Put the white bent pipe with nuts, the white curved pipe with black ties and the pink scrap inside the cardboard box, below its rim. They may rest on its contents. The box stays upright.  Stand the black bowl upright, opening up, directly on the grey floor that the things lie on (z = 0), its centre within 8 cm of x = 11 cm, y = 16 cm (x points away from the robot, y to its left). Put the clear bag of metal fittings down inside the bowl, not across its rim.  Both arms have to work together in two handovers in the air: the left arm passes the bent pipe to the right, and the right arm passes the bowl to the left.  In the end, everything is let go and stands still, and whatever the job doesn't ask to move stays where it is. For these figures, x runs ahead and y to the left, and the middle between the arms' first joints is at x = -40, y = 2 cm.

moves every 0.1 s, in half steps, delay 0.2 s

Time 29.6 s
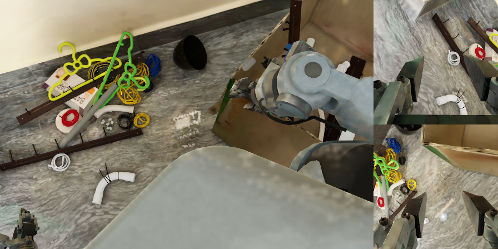C569 R525722346474592530583537457043e626649287 L402739283459571557533454582047e424676150

R440540470
R443542472497496500500
R442542474
R443542475
R442542474
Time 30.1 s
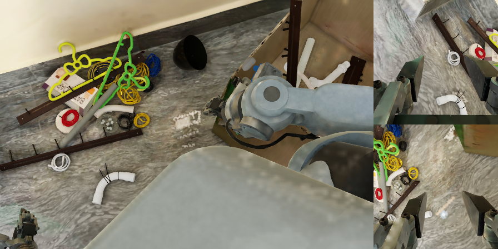C569 R510732340474592529583537458043e619654305 L402739283459571557533454582047e424676150

R443544472
R442542471
R442542471e446586489
R442542474497498500500e443582484
R442544474
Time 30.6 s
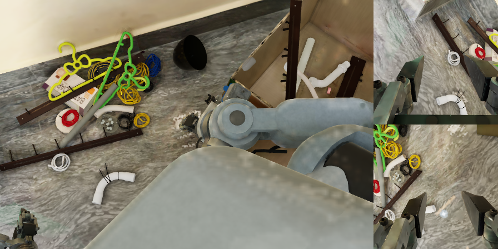C569 R497742334474592529583537459043e607669311 L402739283459571557533454582047e424676150

R445542477
R445544474
R445544474
R445542474499498499500
R445542474499496496500
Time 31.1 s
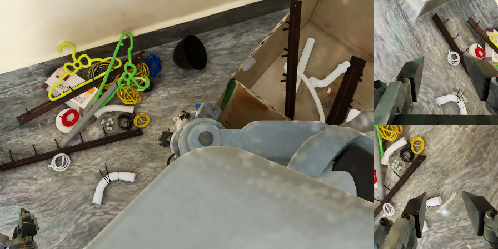C569 R483752328473592528584537459043e593685307 L402739283459571557533454582047e424676150

R445542474e436548477
R443542475499496496500e437546472
R446542472497496494500
R446540475499496496500
R443538475500496494500
